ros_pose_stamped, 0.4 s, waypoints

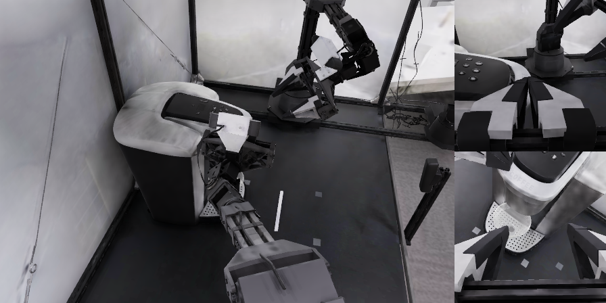R 29 -54 324, 82 30 -50, 48 -82 31, 60. L 104 41 306, -4 -100 -5, -100 4 -2, 0. Camera 11 654 800, 16 -72 -67, -98 -22 0
right_pose: {position: {x: 0.0291, y: -0.0541, z: 0.3242}, orientation: {x: 0.811, y: 0.299, z: 0.502, w: 0.003}}
right_gripper: {position: 0.0599}
left_pose: {position: {x: 0.1036, y: 0.0412, z: 0.3055}, orientation: {x: 0.497, y: -0.527, z: 0.484, w: 0.490}}
left_gripper: {position: 0.0000}

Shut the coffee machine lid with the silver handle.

right_pose: {position: {x: 0.0290, y: -0.0542, z: 0.3241}, orientation: {x: 0.812, y: 0.299, z: 0.502, w: 0.004}}
right_gripper: {position: 0.0608}
left_pose: {position: {x: 0.1020, y: 0.0459, z: 0.3270}, orientation: {x: 0.496, y: -0.535, z: 0.475, w: 0.492}}
